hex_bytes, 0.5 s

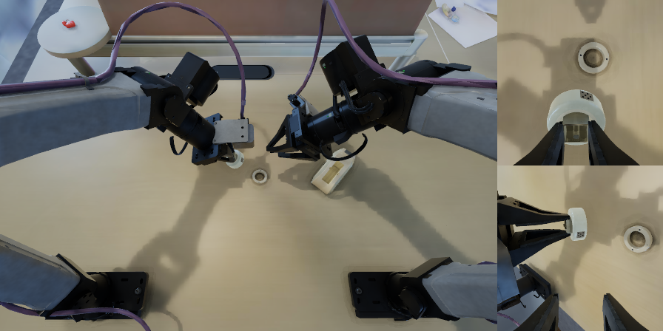R 60 407 208, -69 72 -3, 72 69 -1, 30. L -43 472 228, 49 87 -3, 2 -4 -100, 17. Camera 559, 0 92 39, 100 0 0

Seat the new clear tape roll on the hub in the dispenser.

7FB7F58697F3809801A8388D8917F57FC93A800E17
